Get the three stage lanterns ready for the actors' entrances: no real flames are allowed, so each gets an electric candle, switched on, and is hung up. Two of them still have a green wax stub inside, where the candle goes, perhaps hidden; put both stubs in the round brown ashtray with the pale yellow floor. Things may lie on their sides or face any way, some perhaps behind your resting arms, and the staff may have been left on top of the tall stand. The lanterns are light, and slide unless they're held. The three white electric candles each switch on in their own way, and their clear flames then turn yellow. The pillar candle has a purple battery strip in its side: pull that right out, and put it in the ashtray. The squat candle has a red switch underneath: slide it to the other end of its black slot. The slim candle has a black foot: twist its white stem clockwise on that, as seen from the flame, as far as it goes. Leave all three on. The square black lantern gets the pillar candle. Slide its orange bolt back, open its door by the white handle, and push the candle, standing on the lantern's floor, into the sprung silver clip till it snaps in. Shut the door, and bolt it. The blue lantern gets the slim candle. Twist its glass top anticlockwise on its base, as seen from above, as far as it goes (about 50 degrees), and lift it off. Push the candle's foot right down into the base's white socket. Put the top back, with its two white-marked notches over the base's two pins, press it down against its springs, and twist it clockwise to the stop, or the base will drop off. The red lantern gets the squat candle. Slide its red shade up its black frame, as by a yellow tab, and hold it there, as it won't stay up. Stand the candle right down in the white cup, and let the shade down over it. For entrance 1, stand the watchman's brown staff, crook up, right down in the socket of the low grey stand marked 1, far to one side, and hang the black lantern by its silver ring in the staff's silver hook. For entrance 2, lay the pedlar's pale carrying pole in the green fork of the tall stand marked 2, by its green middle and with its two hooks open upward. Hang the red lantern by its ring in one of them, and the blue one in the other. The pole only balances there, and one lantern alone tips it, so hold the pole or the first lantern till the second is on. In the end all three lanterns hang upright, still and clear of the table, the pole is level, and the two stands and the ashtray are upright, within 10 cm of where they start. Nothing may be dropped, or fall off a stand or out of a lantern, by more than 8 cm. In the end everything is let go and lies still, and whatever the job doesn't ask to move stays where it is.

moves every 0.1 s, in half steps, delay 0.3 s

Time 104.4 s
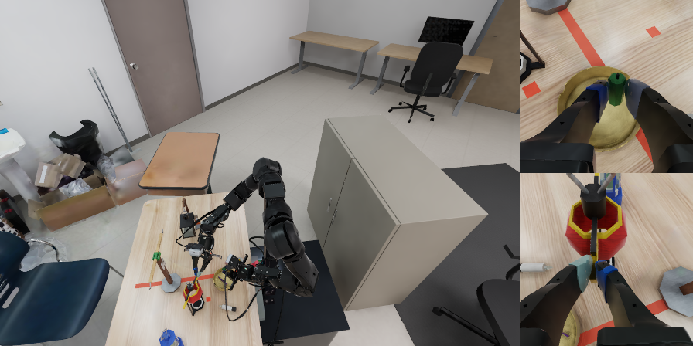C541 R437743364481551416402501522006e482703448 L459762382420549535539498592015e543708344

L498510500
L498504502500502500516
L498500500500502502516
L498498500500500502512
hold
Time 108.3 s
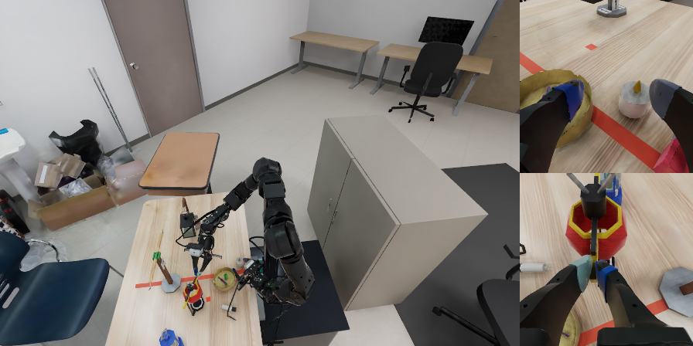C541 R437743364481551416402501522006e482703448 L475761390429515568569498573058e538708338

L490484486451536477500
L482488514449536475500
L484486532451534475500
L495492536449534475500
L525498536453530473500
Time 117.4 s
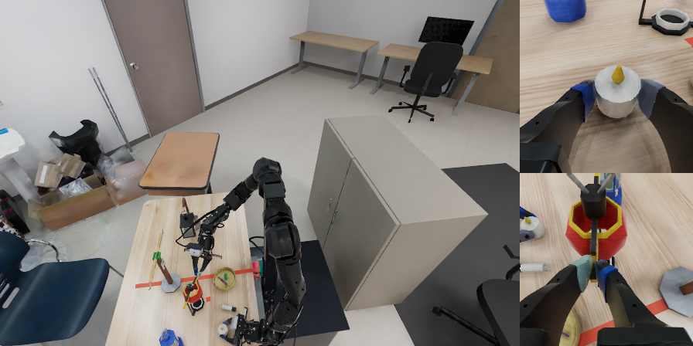C541 R437743364481551416402501522006e482703448 L462772326405530513514500599036e529707329

L433496618500508500490
L437506580
L434500537
L463502505
L486500498
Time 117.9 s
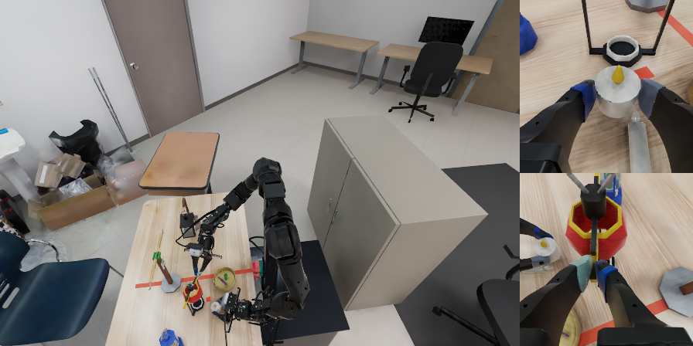C541 R437743364481551416402501522006e482703448 L451767348407531520521501598036e531707330

hold
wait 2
L473500506503500506490
L448500511506502515490
L429494517504502515490
L432498513501500506490
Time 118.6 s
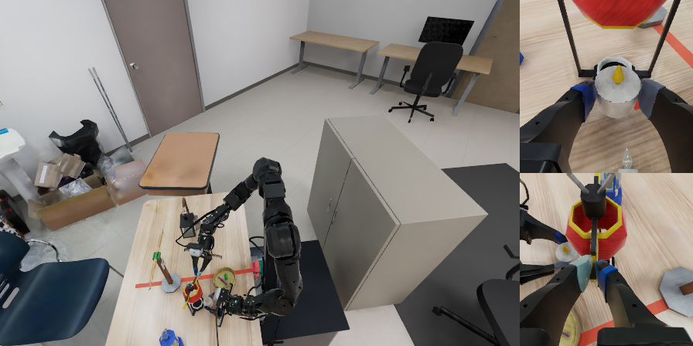C541 R437743364481551416402501522006e482703448 L444767350407530519521502598036e525709334

L458502508
L483504506
L496504499
hold
L495494503
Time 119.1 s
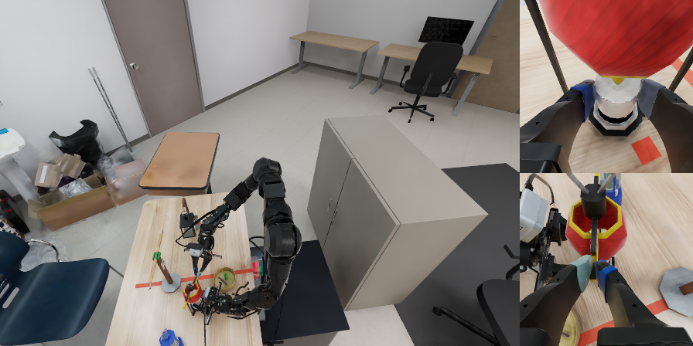C541 R437743364481551416402501522006e482703448 L431768352405523520521501598036e513712340

L497496506
L497496504
L497496504
hold
hold
L496498501
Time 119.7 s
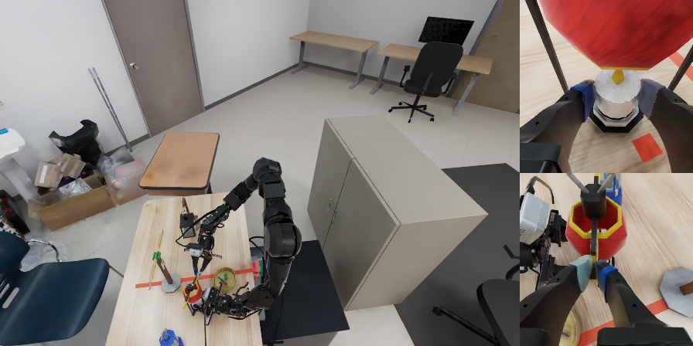C541 R437743364481551416402501522006e482703448 L432769352405524520521501598036e512712340

L494498503500498498490
L495504503
L500510502
L500512498
L500512498
L500508500
L502508500
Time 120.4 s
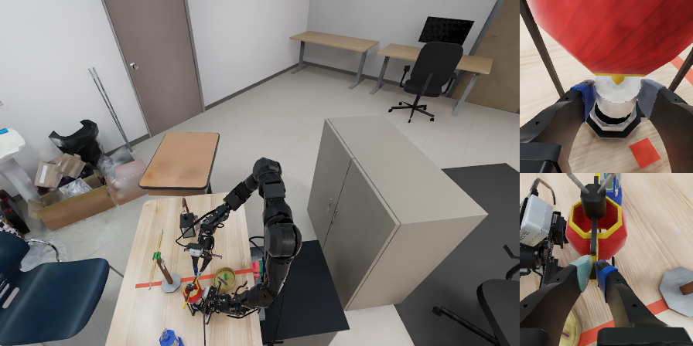C541 R437743364481551416402501522006e482703448 L431769353405524520521500598036e511712341

L504508501
L504508499
L504506501
L504506501
L504508499
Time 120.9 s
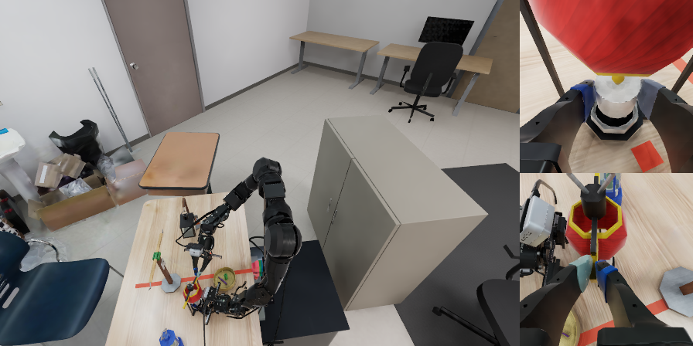C541 R437743364481551416402501522006e482703448 L430769353405522520520500598036e509712342

L504506499
L502504498
L502504498
hold
L502504498
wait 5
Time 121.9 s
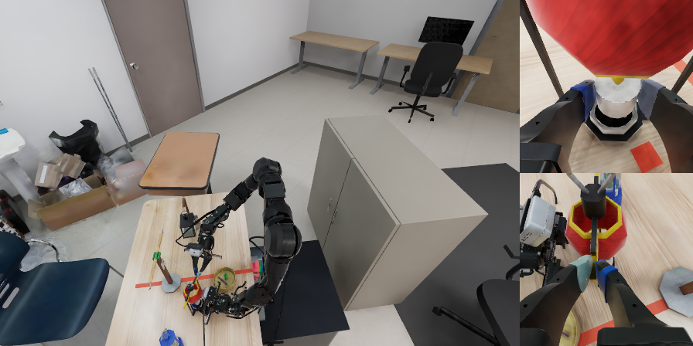C541 R437743364481551416402501522006e482703448 L430769353405522520521500598036e509712342

L502492500
L502482500
L501482504
L497484504
L494486501
L494486499
L494486501
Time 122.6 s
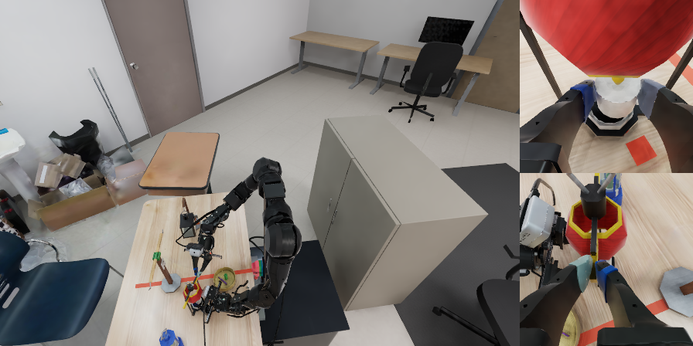C541 R437743364482551416402501522006e482703448 L431769354406526521522500598036e512712340

L496486501
L494488499
L494492497
L496492499
L498496500
hold
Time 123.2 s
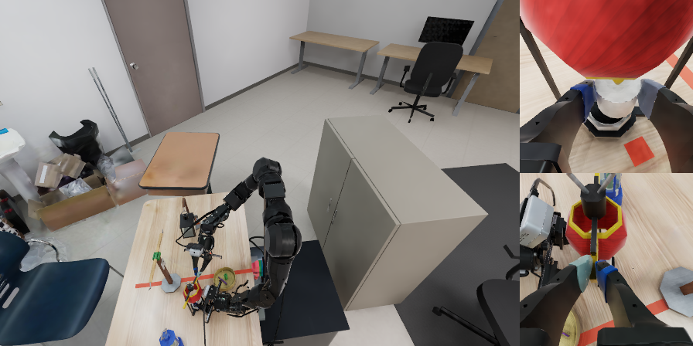C541 R437743364482551416402501522006e482703448 L431768354406525521522500598036e512712340

L499502494496500497490
L499506492495502493490
L499510492497502495490
L500512500
L500512502
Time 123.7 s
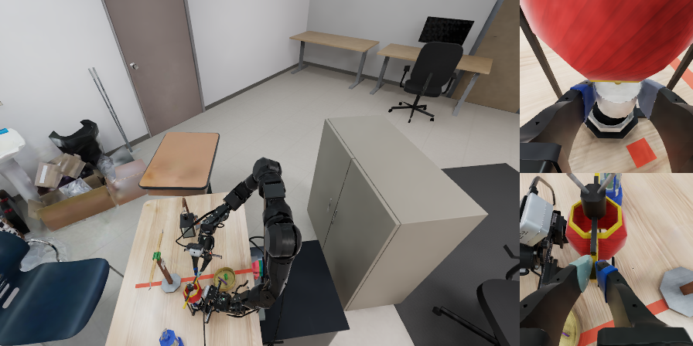C541 R437743364482551416402501522006e482703448 L431768353406526520521501598036e512712340

L501514508
L503514506
L505514507499502494490
L505510507499502494490
L505510507501502494490
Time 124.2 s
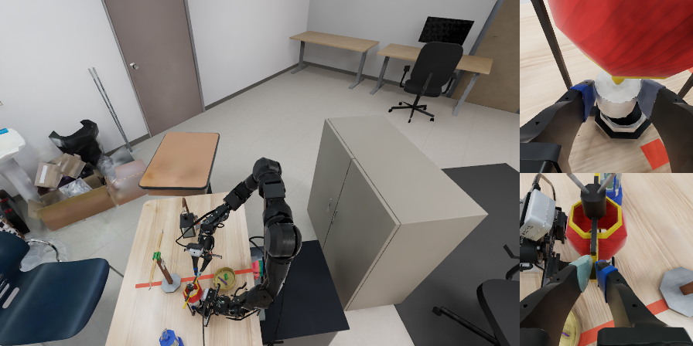C541 R437743364482551416402501522006e482703448 L430769351405524519520502598036e510712340

L507512505
L507510507
L507510505
L506510503
L506510503
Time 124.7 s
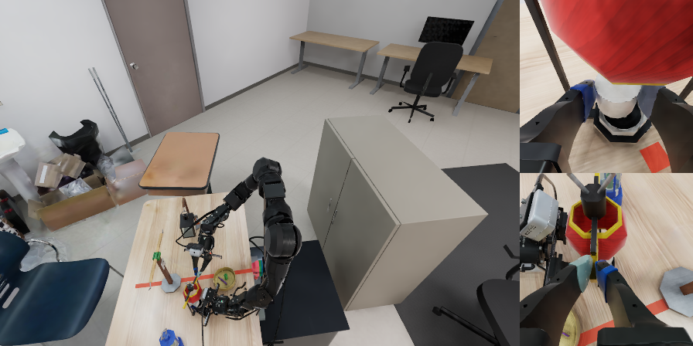C541 R437743364482551416402501522006e482703448 L429769351405525519520502598036e509711341

L506510503
L506508503
L506508503
L506508503
L506508503
L506508503
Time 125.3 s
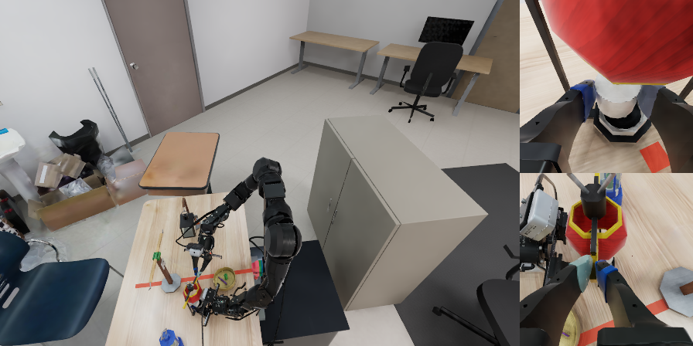C541 R437743364482551416402501522006e482703448 L429769351405525520521501598036e509711341

L506508501
L506508501
L506506503
L504506503
L506506501
L504506501
L504506501
L504506501
L504496501
L504486501
L504486501
L498486498
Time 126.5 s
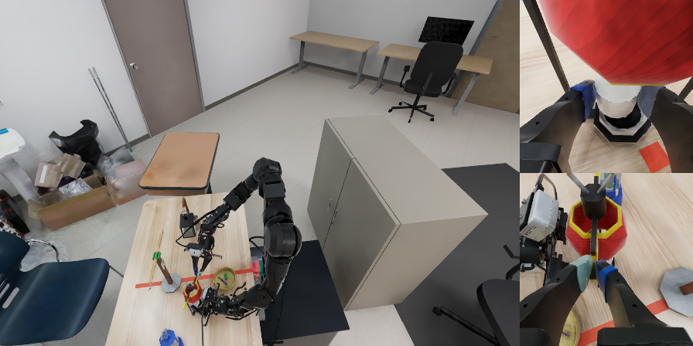C541 R437743364482551416402501522006e482703448 L429769351405526520521502598036e510711341

L485478494501498510490
L485478492501498510490
L485476494501498510490
L485476494501498510490
L487480494501498510490
L488484496501498508490
L492490497
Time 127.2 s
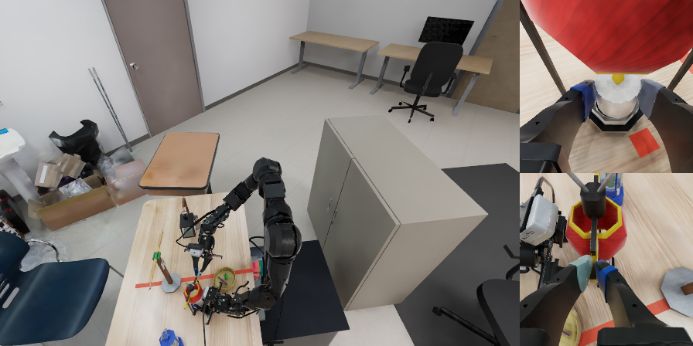C541 R438744364482551416402501522006e482703448 L432770353407531521522500598036e513712339

L494492497
L496496499
L496496497
L496496497
hold
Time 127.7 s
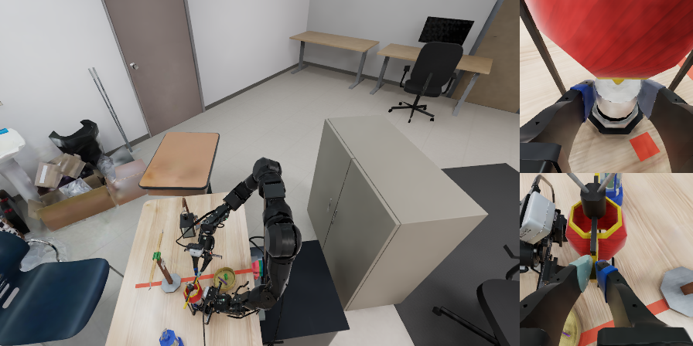C541 R438743364482551416402501522006e482703448 L431769353406528521522500598036e513712339

hold
L500500500
L502500500502498498490
L502504500
L502510500
L504514501
L501510504
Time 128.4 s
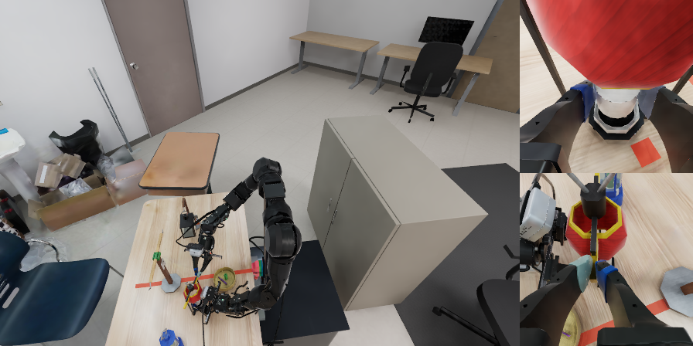C541 R438743364482551416402501522006e482703448 L430768353406527520521500598036e513712339

L501510504
L504508503
L505508505
L505508505
L503508505
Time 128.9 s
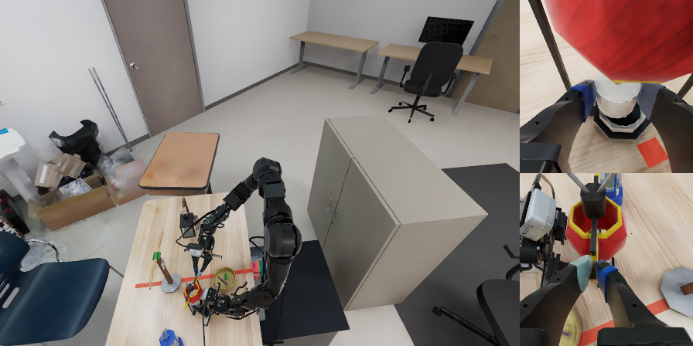C541 R438743364482551416402501522006e482703448 L430769351405526519519501598036e511712340

L505508505
L505508505
L504506503
L502506502
L504504503
L504504503
L504504501
L504504501
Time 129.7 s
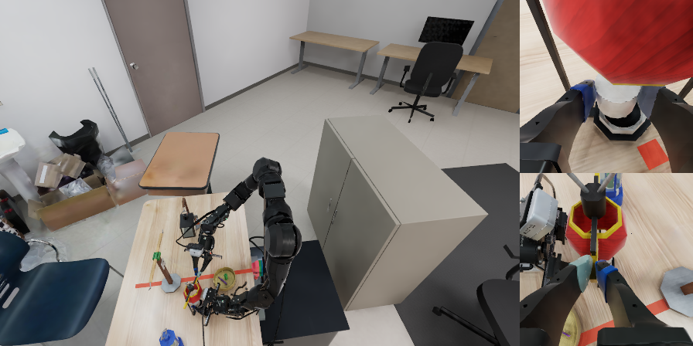C541 R438743364482551416402501522006e482703448 L430769351405526519520500598036e511712340

L504504499
L504504501
L504504501
L504504501
L504504501
L504494501
L502484500
L498484500
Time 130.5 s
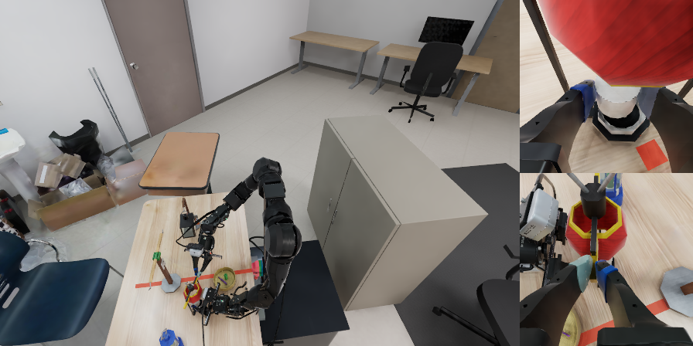C541 R438743364482551416402501522006e482703448 L430769352405526519520500598036e511712340

L487476494501500508490
R496498501 L484476496501500508490
L485478494501498508490
L485478494501498508490
L485480494501498508490
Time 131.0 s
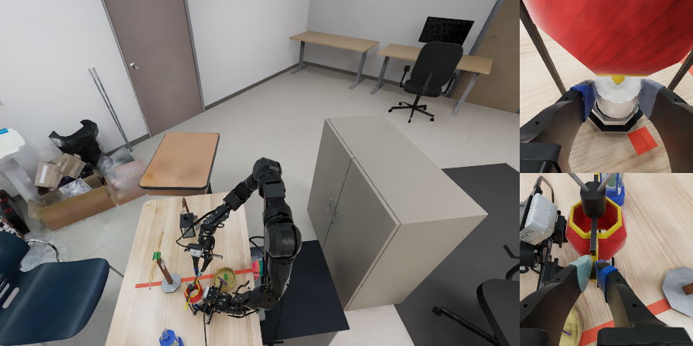C541 R438744364483552416402501521006e482703448 L432770353407531520521500598036e514712339

L486482496501498508490
L490488497
L494492497
L494494499
L496496499
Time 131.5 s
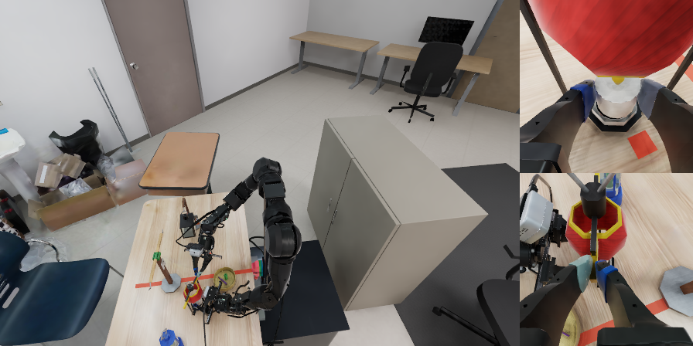C541 R437744365481551416403501522006e482703448 L432769353406529521521500598036e514712339

hold
hold
hold
L500502500
L498504502500500498490
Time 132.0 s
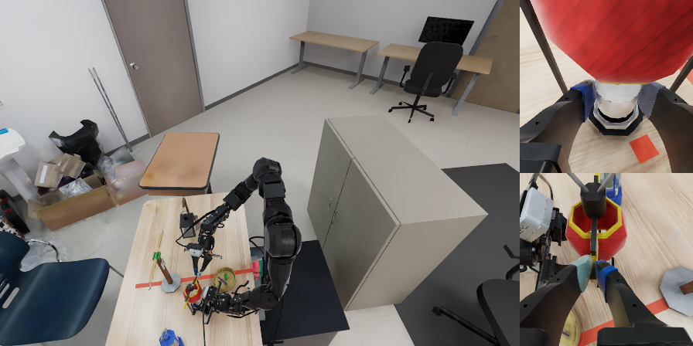C541 R437744365481551416403501522006e482703448 L431768353406528520521500598036e514711339

L498508502
L500512502
L502514502
L501512504
L504510503
L505510505
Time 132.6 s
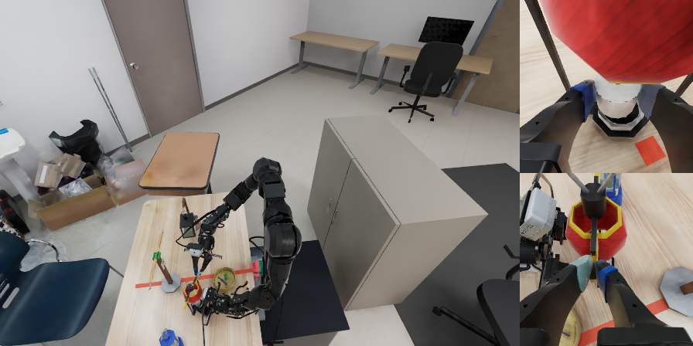C541 R437743365481551416402501522006e482703448 L430769352406528519520500598036e512712339

L505508505
L505508505
L505510505
L505510505
L505508505
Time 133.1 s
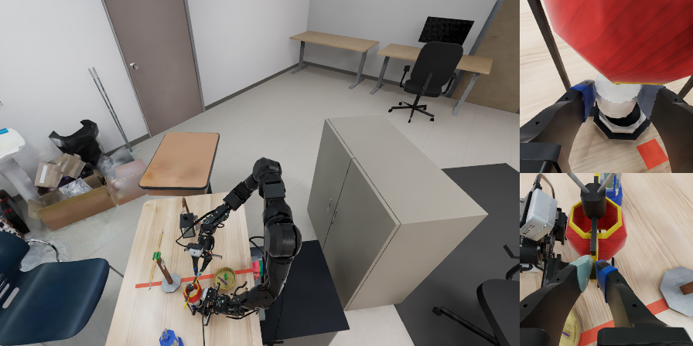C541 R437743365482551416402501522006e482703448 L430769351405526519519500598036e511712340

L503506505
L504506503
L504506503
L504504503
L504504503
L504504503
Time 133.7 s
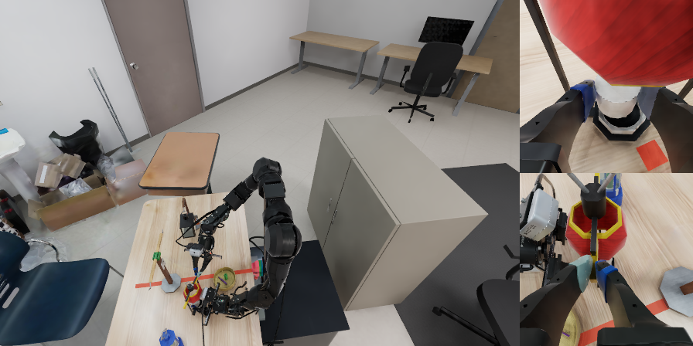C541 R437743365482551416402501522006e482703448 L430769352405526519520500598036e511712340

L504504501
L504504501
L504504501
L504504501
L504504501
L504504501
L506504503
L507502505
L509502505
L508504503
L504506499
L496500497
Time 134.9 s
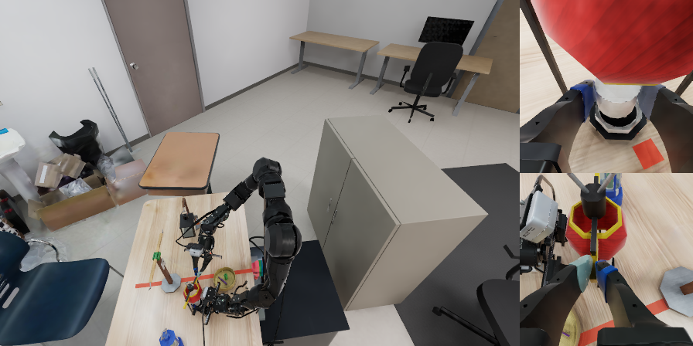C541 R438743365482551416402501522006e482703448 L430769353406527519520500598036e511712340

L496500497
L496498499
L496498499
L496498499
L496498499
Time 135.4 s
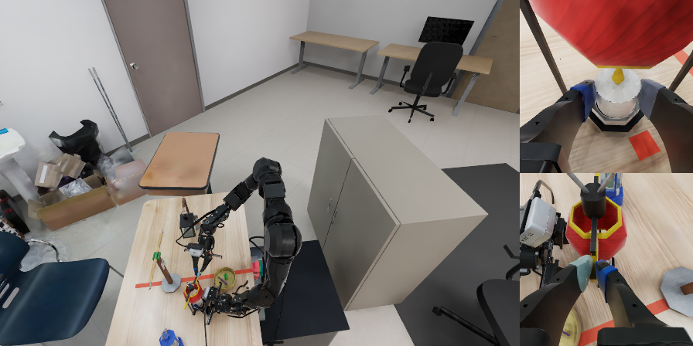C541 R438743365482551416402501522006e482703448 L432771353406528519520500598036e512712341

L494492499
L494494499
L496494499
L496494499
L496494499
L496494499
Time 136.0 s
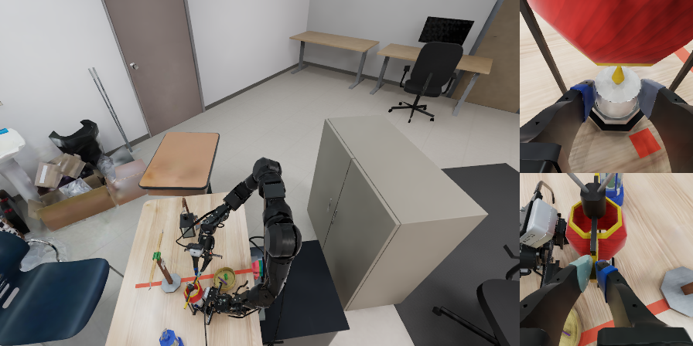C541 R438743365482551416402501521006e482703448 L432771353406528519520500598036e511712341

L496496497
L496496497
L496496497500500502517
L498496498500500502517
L498494498502500502512
L496494497
L517492496
L537490493499500504500
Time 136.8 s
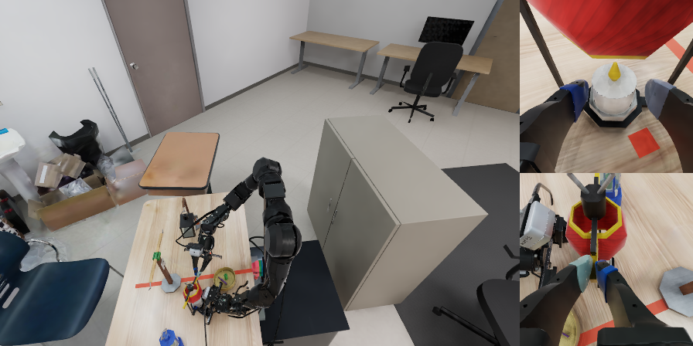C541 R437743365481551416403501522006e482703448 L432771353406528520521500598051e512712341

L562492486500500502500
L573488484502500502500
L558486486
L542488490501498504500
L519490495
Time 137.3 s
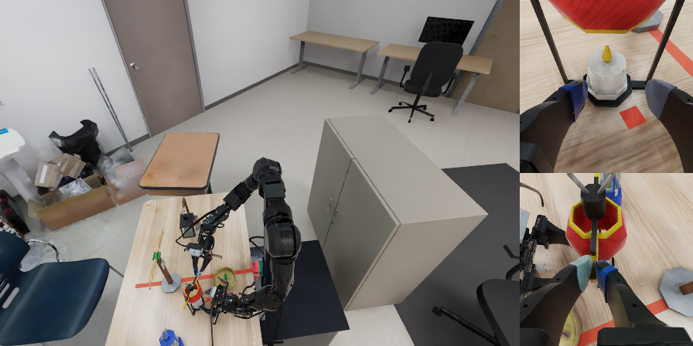C541 R437743365481551416403501522006e482703448 L440770353406527522523499597051e519711338

L505494493
L499496494
L499496494
L499498494
L499498494
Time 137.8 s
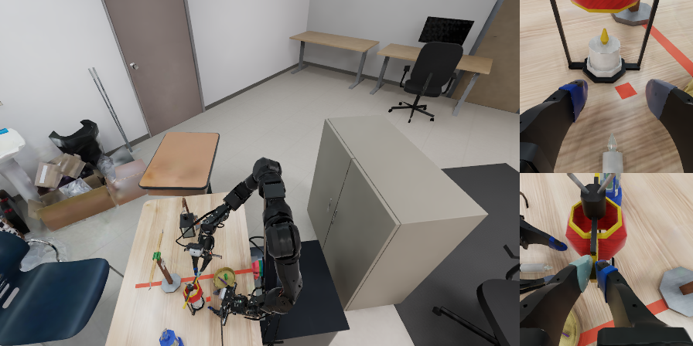C541 R437743365481551416402501522006e482703448 L448768352406525522523498597051e526710335

L499498496
hold
hold
hold
hold
R500488500
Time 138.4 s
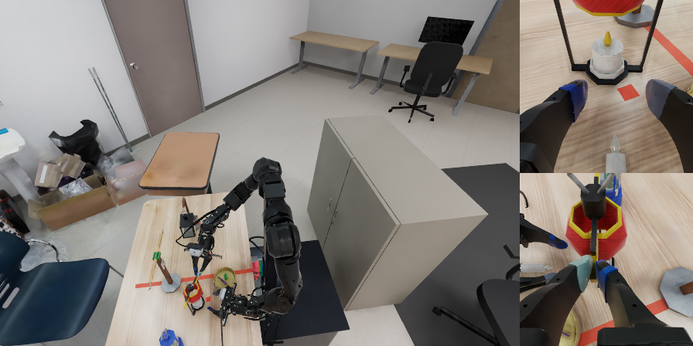C541 R437743365481551416402501522006e482703448 L447768351406525521522499598051e526710335

R500474500
R498466498
R497464495
R495472495
R495482495
R494490497
R494490497
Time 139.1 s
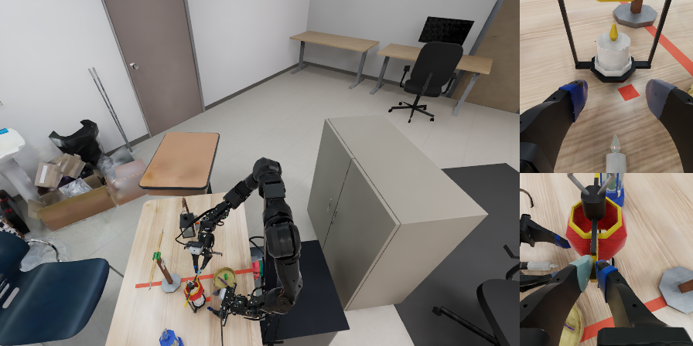C541 R438740365483553417402501521006e482702450 L447768351405525521522499598051e526710335

R494490497
R494490497
R496492497
R498494498
hold
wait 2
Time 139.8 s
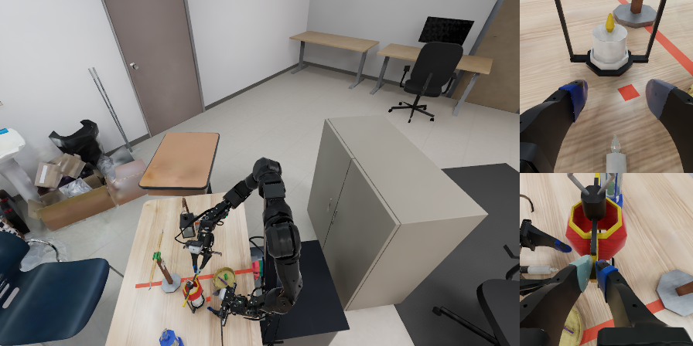C541 R438738365482552416402501522006e482702450 L447768351405525521522499598051e527710334

hold
R502490531500508500495 L504472472501488492500
R504482563500518498495 L505444446502476484500
R507484594503524496495 L499414421503460480500
R518488605505524495495 L492400412505446476500
R520488608503524496495 L461398414505440478495
R520492608502524498495 L434404418504438482495
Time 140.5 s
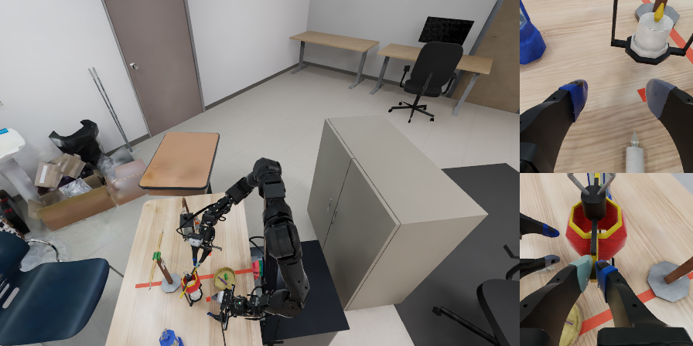C541 R437734372475550417405501530006e486700457 L448762342406534508507498600051e532707330

R521498610503524496495 L414414436503450490495
R523502610503524496495 L409426453501462496500e414536527
R525504610503524496495 L430450468501474496500e427532534
R527508611505524497495 L448468479504480499500
R527512613505522497495 L476486485500488498500
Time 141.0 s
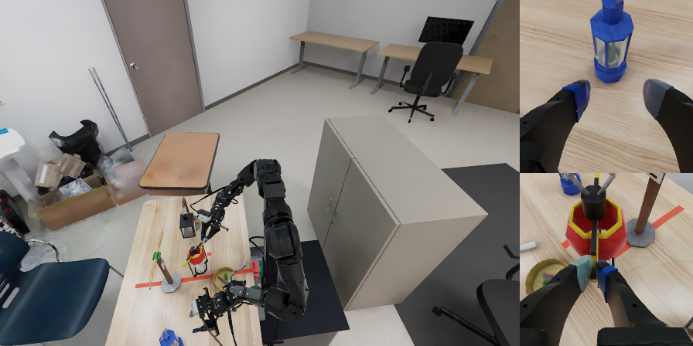C541 R440730399458551425414503551006e498688476 L437742320422551464459500591046e530704325

R527516613505522497495e505404525 L488494496
R527522615506522497495e486408514 L497502506e502514529
R526526619508522497495 Le505516535
R528530621508522497495 L501506504
R530532619509522495495 L502504502
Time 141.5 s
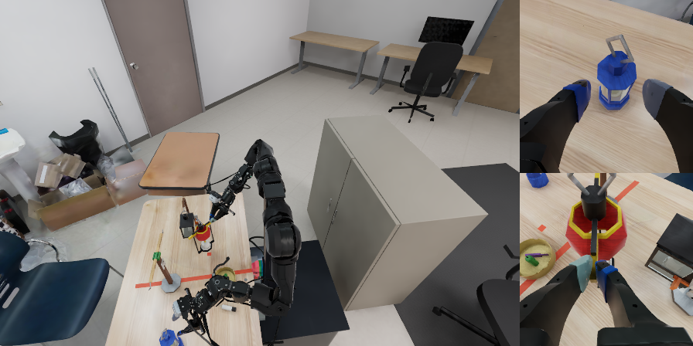C541 R444729423444550434426504567006e504667486 L428735316427552455448500585046e519708329

R530536619509522495495
R526534621506522497495 Le503514539
R525534616506522499495 Le504516547
R523536612506524499495 L504506503
R519540571505514497495 L503502496
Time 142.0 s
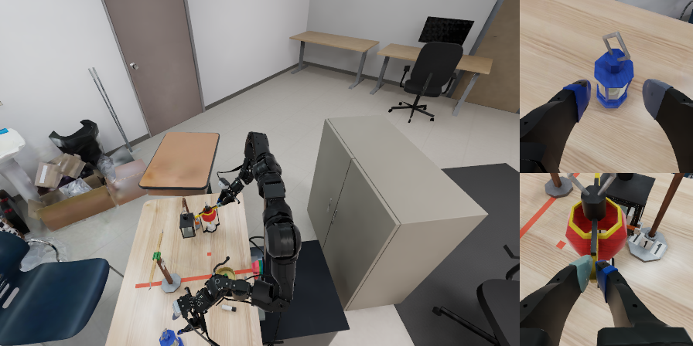C541 R448733453429550450443501582006e499655486 L428735316427552455448500585046e519710334

R513542536505506497495 L501500496
R509546511 Le500512542
R499544506 Le500512544
R499556508 L504506503
R501568508
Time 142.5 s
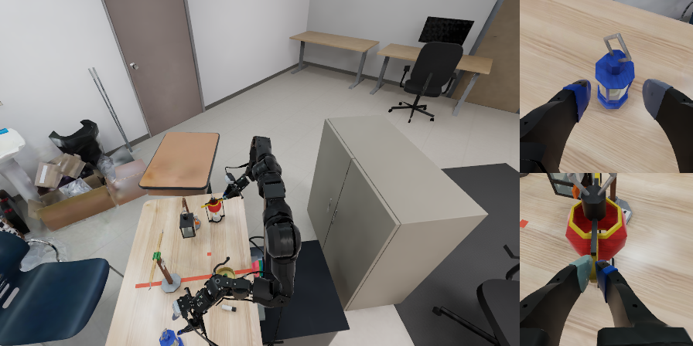C541 R452742470424551461454500589006e504662486 L428735316427552455448501585046e520712338

R501572508
R501572510
R505556511 Le499504524
R507538509 Le499504524
R507524507
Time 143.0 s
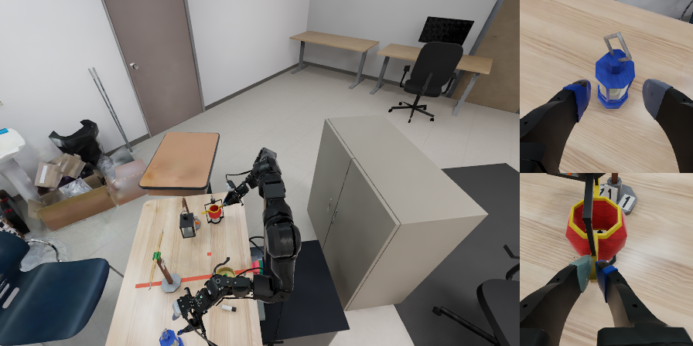C541 R451755470423549460454500589006e511678483 L428735316427552455448500585046e520713343

R507518507
R509514505503500496523
R510510503503498496523
R512510504503498494517
R512512504503498494500
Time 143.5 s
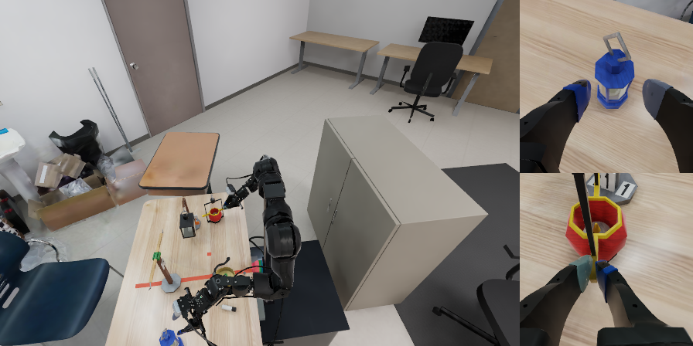C541 R450761471422549461455499589006e511686479 L428735317427552456448500585046e519713345

R514512504503498492500
R510510503
R508506501
R504504501
hold
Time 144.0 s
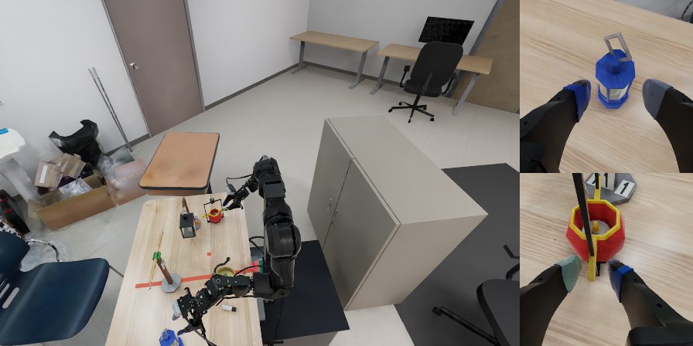C541 R450762471422550461455499589028e511686479 L428735316427552455448500585046e519713346

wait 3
R517490508 L487510494
R534480517 L476522487
R539476522 L461526478500496502500
R534478519 L455530474
R517486510 L461526478
R504494503 L470518480
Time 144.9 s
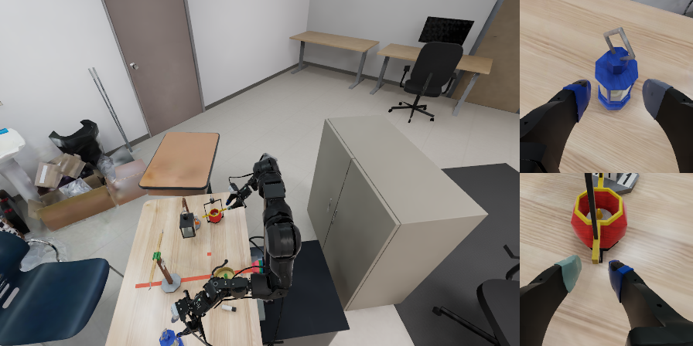C541 R456761473424552461454500589028e512683480 L426739315428553455448501585046e517713345

R494494497 L481506489500500502464
R496496499 L491496495500500502464
L496496497500500502478
L500500500500500500489
L500498500500500500489
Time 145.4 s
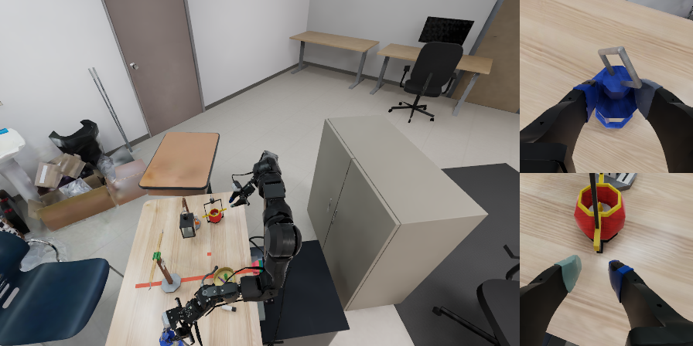C541 R459759475424552461454500589028e513680482 L419744311428552454447501585027e509712345

L498498500500500500489
R513480465497496508510 L500480502
R526458429494490513510 L501462506502502500490
R526456382486476516520 L511454556502528502490
R515464363481470518515 L519448597499550504490
R491480356477464519522 L529454631499568504490
R476496353475460521515 L532456638499574504490
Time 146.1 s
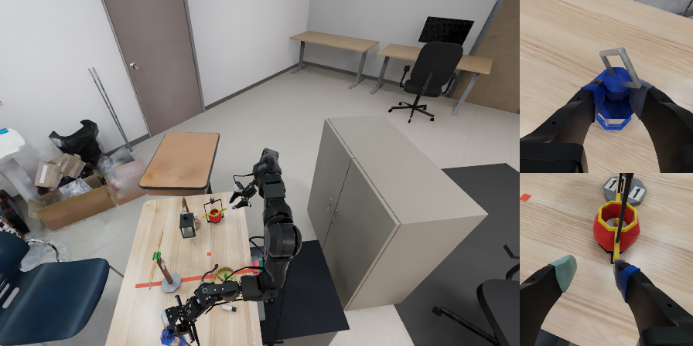C541 R462754466423546456450497586040e514678482 L420741314428555459450499586022e511712344

R454508363475458523519 L536458636499576504490
R449518370477456521512 L536458638501578506490
R446520390479462517514 L537464640499580506490
R448520404482466514509 L539470641499580504490
R469514449493482507505 L539474643501580504490
